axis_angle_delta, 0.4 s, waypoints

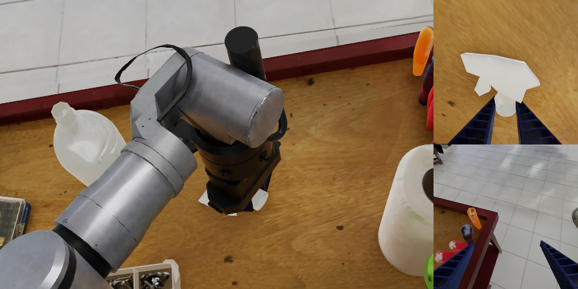R 432 -220 145, 78 12 -62, 15 -99 -1, 103. L 385 186 15, 1 1 -100, 61 -79 0, 31. Camera 67 190 796, 48 3 -88, -25 -95 -17

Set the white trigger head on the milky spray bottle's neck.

left position: 0.1 0.2 2.2; rotation: -0.19 -0.93 -0.33 6.0; gripper: 0.0
